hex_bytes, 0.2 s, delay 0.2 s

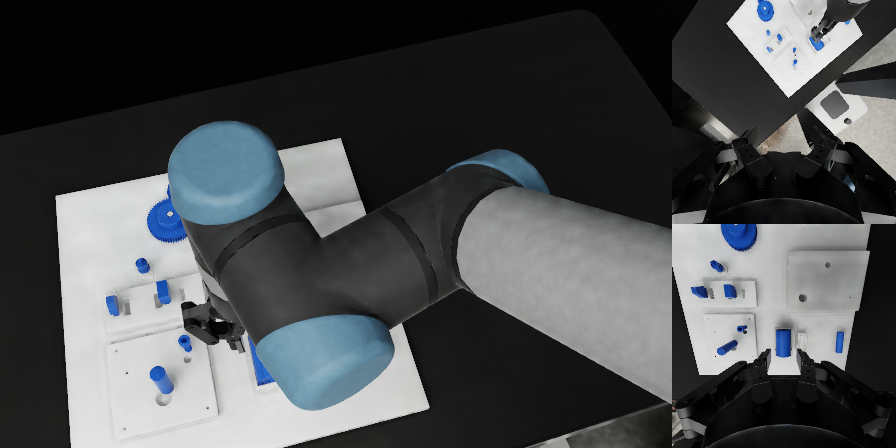R -71 659 258, 0 100 -1, 97 0 25, 41. L -285 433 96, -2 100 0, 90 2 -44, 85. Camera 757, 1 86 51, 100 -1 0

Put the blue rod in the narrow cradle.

8268A48438018007F5856800800800800800800001
